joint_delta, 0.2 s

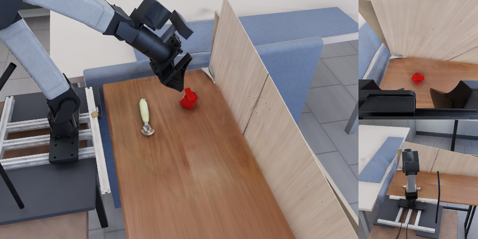R joints 18 74 37 -9 7 7, 304 83 101, 69 10 -72, 14 -99 0, 72. Camera 170 -684 705, 13 71 -70, 98 -19 0

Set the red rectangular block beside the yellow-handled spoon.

R504524529496531540499
